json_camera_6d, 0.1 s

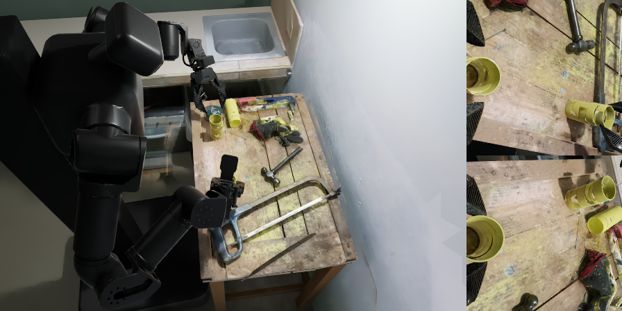R -15 91 1142, 7 -15 99, 98 18 -4, 50. L -73 -172 1277, 30 90 30, -88 38 -27, 63. Camera 1086, 0 -58 -82
{"right": {"position": [-0.015, 0.091, 1.142], "rotation": [0.171, -0.971, -0.164, 0.983, 0.180, -0.041], "gripper": 0.050}, "left": {"position": [-0.073, -0.172, 1.277], "rotation": [0.364, 0.183, -0.913, -0.881, 0.385, -0.274], "gripper": 0.063}}

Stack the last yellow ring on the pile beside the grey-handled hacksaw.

{"right": {"position": [-0.015, 0.090, 1.142], "rotation": [0.170, -0.970, -0.172, 0.983, 0.179, -0.039], "gripper": 0.063}, "left": {"position": [-0.073, -0.172, 1.277], "rotation": [0.363, 0.183, -0.914, -0.882, 0.384, -0.274], "gripper": 0.064}}
